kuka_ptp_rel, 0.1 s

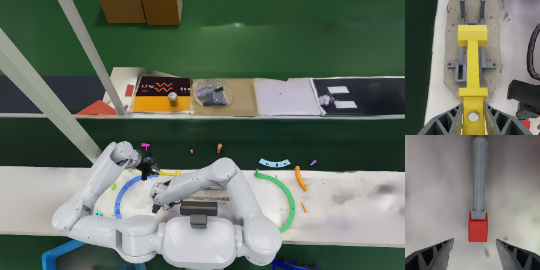R joints -13 -107 -27 -81 -61 -39 37, 242 246 49, 10 27 -96, -95 31 -1, 37. L joints 54 -15 -48 -103 -22 18 -75, 350 236 193, 1 -53 -85, -100 -2 0, 18. Camera -124 -32 1317, 53 4 -85, 3 -100 -2

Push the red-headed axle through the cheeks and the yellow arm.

R: PTP_REL {A1 -0.31, A2 -0.21, A3 -0.15, A4 0.52, A5 -0.43, A6 0.03, A7 -0.37}
R: GRIP(35.7)
L: GRIP(0.0)
